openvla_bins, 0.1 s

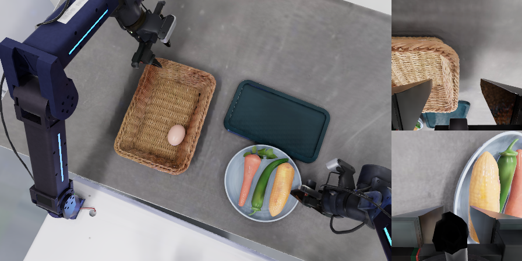R 262 165 728, -48 4 88, -81 -41 -42, 34. L -86 -200 755, 39 35 85, 32 -92 24, 60. Camera 776, -1 -24 -97

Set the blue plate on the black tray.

128 128 128 128 127 127 0 128 128 128 128 128 128 177
